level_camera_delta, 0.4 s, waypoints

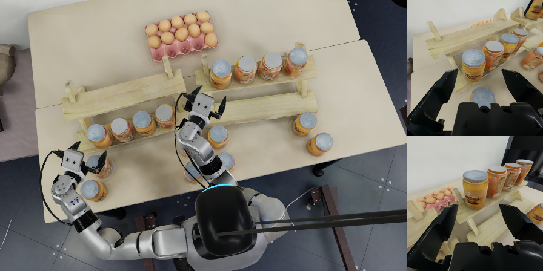R 26 1073 394, 40 27 87, 91 0 -42, 74. L -334 1124 238, 31 42 85, 94 -1 -34, 82. Camera 1270, 0 97 24, 100 0 0

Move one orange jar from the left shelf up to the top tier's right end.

R500500500500500500499 L490501501500499501500
